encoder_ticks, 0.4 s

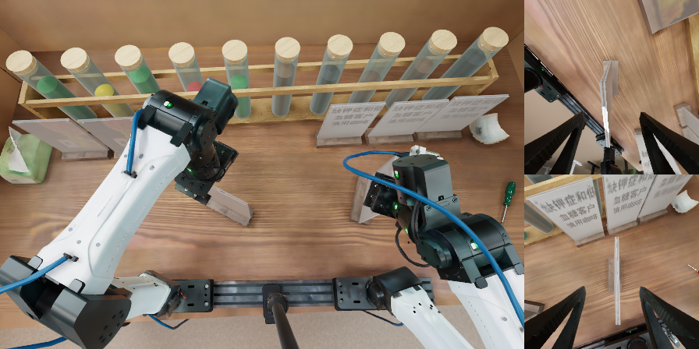R joints 18 50 52 -63 18 30, 210 -240 218, 53 -16 -83, -31 -95 -2, 71. L joints -28 91 85 -86 2 -86, 235 126 210, -4 -2 -100, 86 -50 -3, 72. Camera 62 27 786, 31 -1 -95, -2 -100 0
2249,2611,2636,1331,2248,2393,71,1732,3083,3019,1065,2069,1067,72

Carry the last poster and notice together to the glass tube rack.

2159,2648,2539,1470,2196,2309,72,1725,3044,2896,1162,2069,1043,72
